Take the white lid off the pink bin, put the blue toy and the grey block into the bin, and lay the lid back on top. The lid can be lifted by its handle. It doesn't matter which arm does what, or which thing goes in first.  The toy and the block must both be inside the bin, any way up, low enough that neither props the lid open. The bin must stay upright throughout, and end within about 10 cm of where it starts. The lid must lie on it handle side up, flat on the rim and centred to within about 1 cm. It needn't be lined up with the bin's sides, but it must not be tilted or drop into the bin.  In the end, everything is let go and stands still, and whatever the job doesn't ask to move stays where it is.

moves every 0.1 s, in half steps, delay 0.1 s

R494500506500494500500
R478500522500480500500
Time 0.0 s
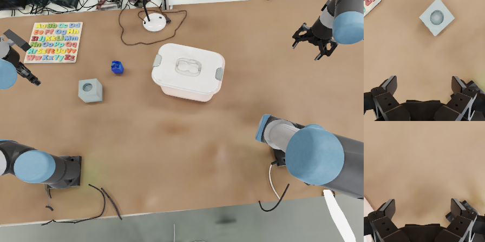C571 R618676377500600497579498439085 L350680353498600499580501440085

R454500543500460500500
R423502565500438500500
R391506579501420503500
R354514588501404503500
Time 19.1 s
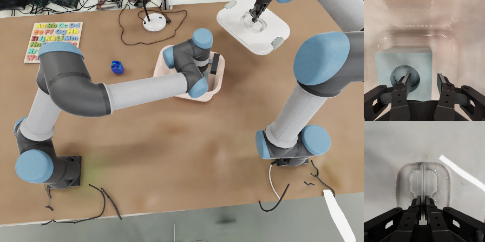C571 R584698441500600499576501565005 L517734383501600500478500402043

L500478500
L500466500
L502462501
L504458501
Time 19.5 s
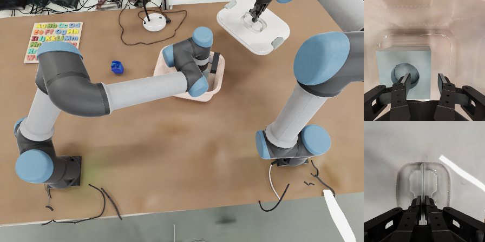C571 R584698441500600499576501565005 L516732382500600499478499402044

L504456501
L504454501
L504452501
L506462502
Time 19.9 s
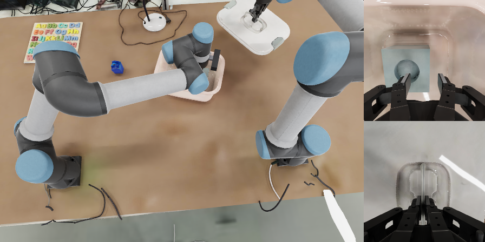C571 R584698441500600499576501565005 L516726382500600499478499402044

L503462499503500499535
L499462497503500499535
L496454494501500498534
L496456494501500498523
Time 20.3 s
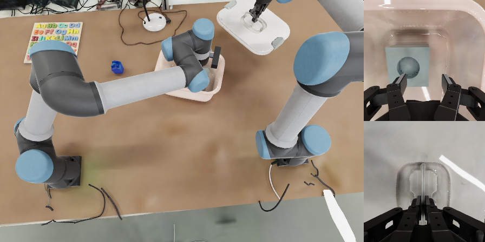C571 R584698441500600499576501565005 L516721382500600500478500402062

L496456492501500498511
L496456494
L496456494
L496456492
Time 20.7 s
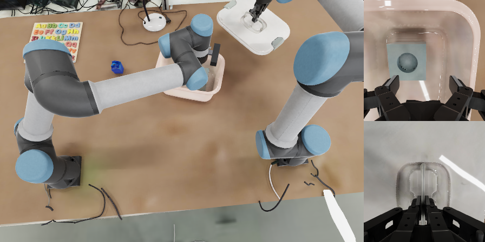C571 R584698441500600499576501565005 L514716381500600499478499402078

L498464493
L501476496
L503486499
L503488499
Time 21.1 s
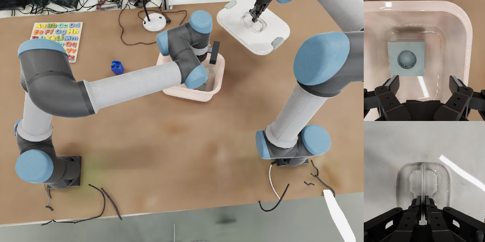C571 R584698441500600499576501565005 L513712380500600500478500402078

L504488499
L503490499
L504490499
L503494499
L503496499
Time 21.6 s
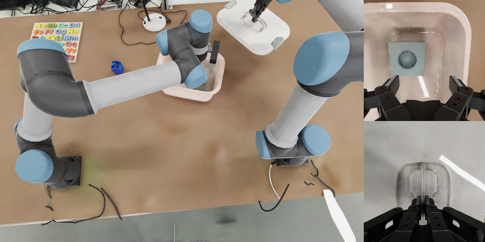C571 R584698441500600499576501565005 L513711380500600500478500402078

hold
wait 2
L480502516500498500500
L420508555500494500500
L334516602500488500500
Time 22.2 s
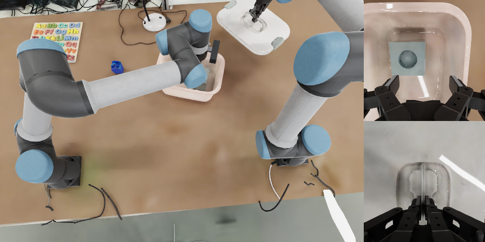C571 R584698441500600499576501565005 L511711382501600500479500402078

L250526633500482500500
L317520590500486500500
L285526579500486500500
L243532567500484500500
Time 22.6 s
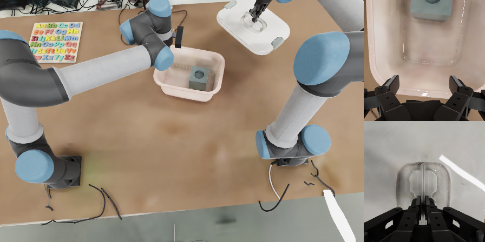C571 R584698441500600499576501565005 L477714400501600500488500401078

L270530555500486500500
L283530530500486500500
L286532508500486500500
L245538498500484500500
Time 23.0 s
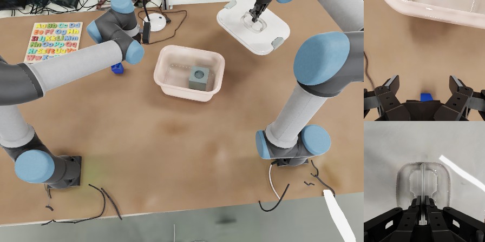C571 R584698441500600499576501565005 L444718408501600500495501400078

L336524487500490500500
L425514491
L480506497
L496504499
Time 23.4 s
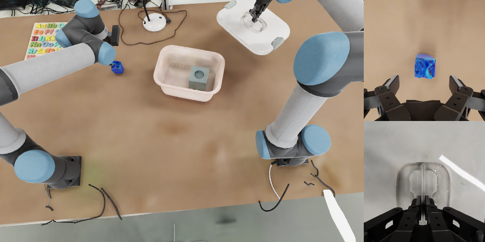C571 R584698441500600499576501565005 L409723408501600501503501400078

L496504499
L496504499
L498504499
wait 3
L498514499
L498526499
L498534499
L500534500
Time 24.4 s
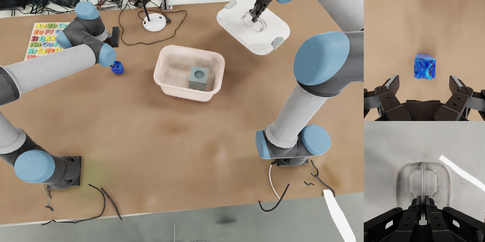C571 R584698441500600499576501565005 L409725408501600501503500400078

L500534500500502500500
L498536499
L498536499
L498536499497502501500
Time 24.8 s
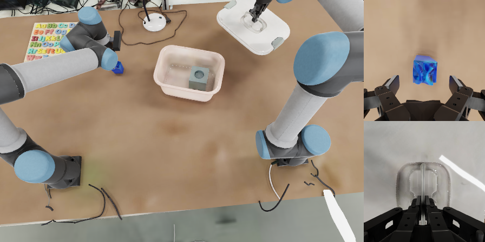C571 R584698441500600499576501565005 L409732408501600501502501400078

L500526500
L498528499
L500528500501502498500
L500534500
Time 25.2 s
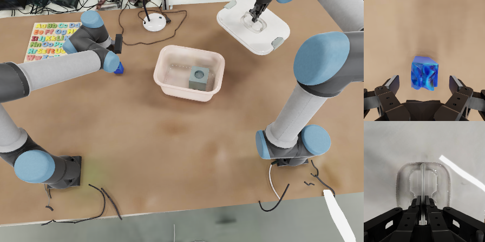C571 R584698441500600499576501565005 L408737408500600500501500400078

L500534500
L500534500
L498526499
L501516498
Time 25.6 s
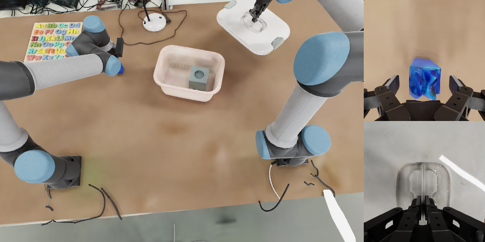C571 R584698441500600499576501565005 L408742408501600500500500400078

L501506498
hold
L501502498499502502460
L501500498499502502460
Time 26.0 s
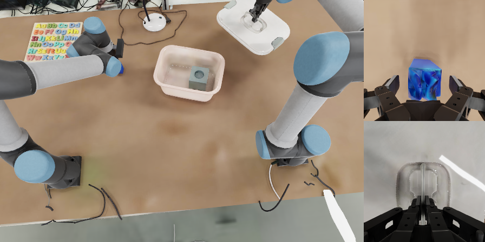C571 R584698441500600499576501565005 L408744408501600500500500400078

L501500498500502500460
L502498501500500500460
L502498501500500500460
L500496500500500500460
